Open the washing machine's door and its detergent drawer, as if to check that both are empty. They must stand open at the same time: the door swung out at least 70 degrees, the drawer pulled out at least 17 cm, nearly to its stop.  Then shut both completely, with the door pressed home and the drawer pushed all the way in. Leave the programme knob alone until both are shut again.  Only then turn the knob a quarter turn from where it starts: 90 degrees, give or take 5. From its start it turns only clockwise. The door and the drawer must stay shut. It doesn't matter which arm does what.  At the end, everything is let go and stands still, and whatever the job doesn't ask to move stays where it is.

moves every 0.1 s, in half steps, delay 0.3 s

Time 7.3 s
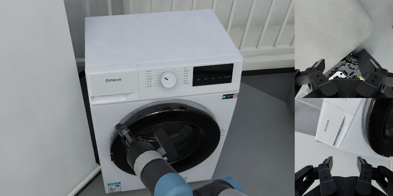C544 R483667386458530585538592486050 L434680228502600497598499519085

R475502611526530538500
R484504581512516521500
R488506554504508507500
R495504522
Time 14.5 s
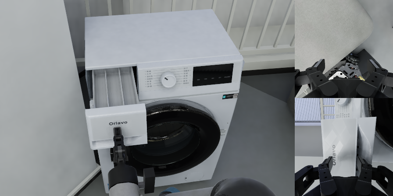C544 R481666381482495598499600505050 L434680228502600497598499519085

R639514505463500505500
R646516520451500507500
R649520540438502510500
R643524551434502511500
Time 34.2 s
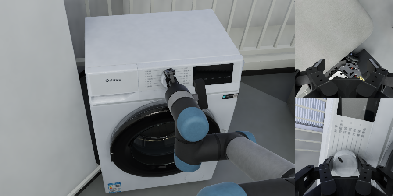C544 R519661438484530594522594474048 L434681228502600497598499519085

hold
hold
R498498501500500500522
R500498500500498500522
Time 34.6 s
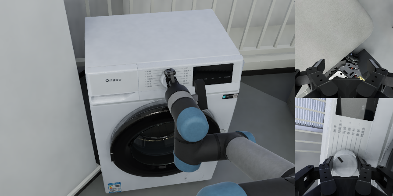C544 R519662438484530594521594474048 L434681228502600497598499519085

R499498496500498500521
R501498492500500500508
R504492476
R506488464
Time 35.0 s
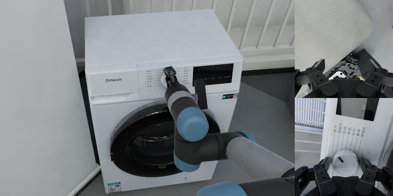C544 R518661438484530594521594474066 L434681228502600497598499519085

R510482443
R512480433
R514478432
R512480439
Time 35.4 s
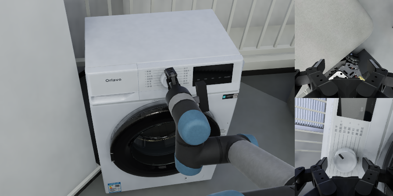C544 R519660434484530594521594474071 L434681228502600497598499519085

R509486457
R506492469
R504496486
R505500493
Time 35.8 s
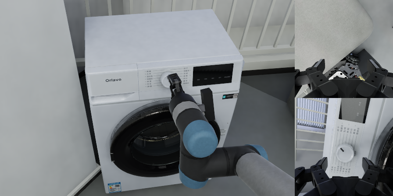C544 R521656422484530594521594474071 L434681228502600497598499519085

hold
hold
hold
hold
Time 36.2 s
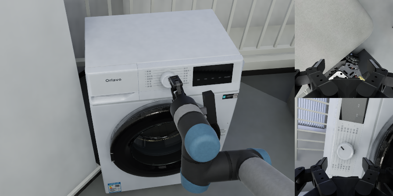C544 R521655420484530594521594474071 L434681228502600497598499519085

hold
hold
hold
hold
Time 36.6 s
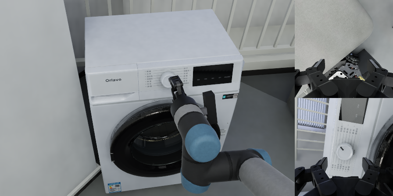C544 R522656420484530594521594474071 L434681228502600497598499519085

hold
hold
hold
hold
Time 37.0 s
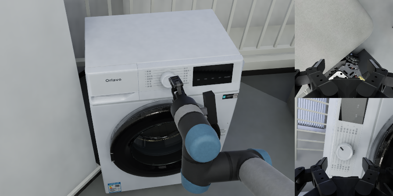C544 R522656420484530594521594474071 L434681228502600497598499519085

hold
hold
hold
hold
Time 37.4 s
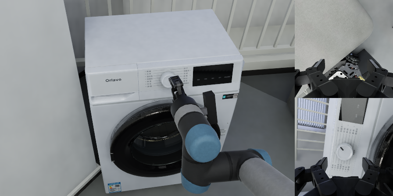C544 R522656420484530594521594474071 L434681228502600497598499519085

done
